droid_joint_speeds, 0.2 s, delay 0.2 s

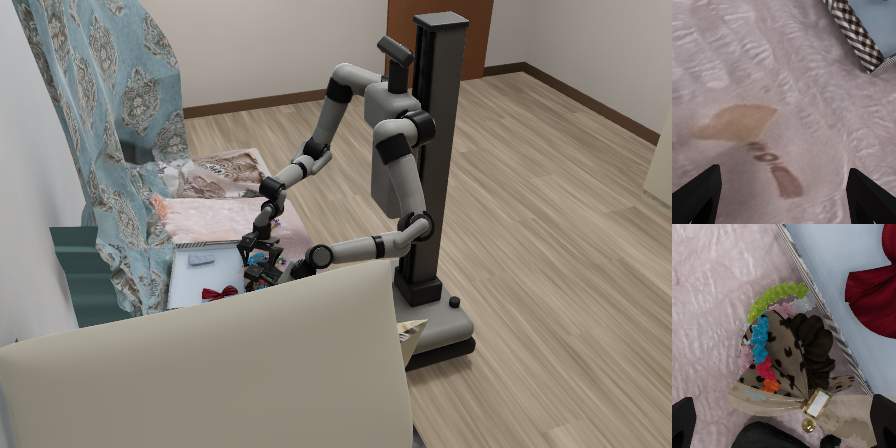R joints -18 0 -42 -89 0 77 -17, 511 72 95, 23 27 -94, 76 -65 0, 85. L joints 1 42 3 -105 3 38 -52, 561 298 121, 49 -42 -76, -66 -75 -1, 61. Torso joints 400. Base. Camera 787 1516 1242, -29 -77 -56, -94 35 0

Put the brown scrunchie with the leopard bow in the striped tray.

[0.28, -0.09, 0.03, 0.34, -0.12, -0.28, 0.11, 0.11, 0.00, 0.00, 0.00, 0.00, 0.00, 0.00, 0.00, 0.30, 0.000, 0.000, 0.000, 0.00]
